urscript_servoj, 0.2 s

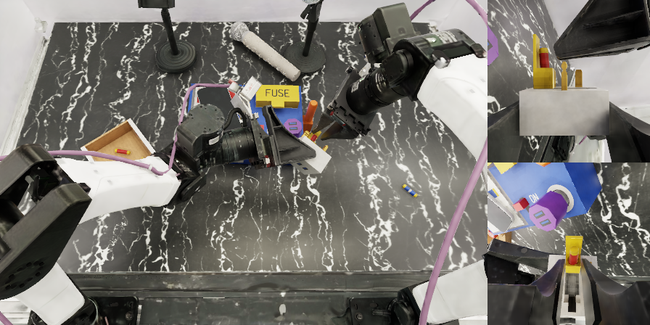R joints 15 95 84 -60 -13 51, 321 -149 175, 25 30 -92, -48 -79 -38, 18. L joints -43 105 50 47 30 -62, 276 -103 167, 28 -95 -11, -36 -21 91, 72. Camera -2 1 717, 42 0 -91, 0 -100 0
servoj([0.2658, 1.6618, 1.4739, -1.0476, -0.2309, 0.8844]) # right
rq_move(204) # right
servoj([-0.7474, 1.8409, 0.8714, 0.8285, 0.5290, -1.0893]) # left
rq_move(52) # left

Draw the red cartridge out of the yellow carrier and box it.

servoj([0.2685, 1.6944, 1.4493, -1.0069, -0.2424, 0.8909]) # right
rq_move(207) # right
servoj([-0.7455, 1.8396, 0.8735, 0.8354, 0.5309, -1.0891]) # left
rq_move(168) # left
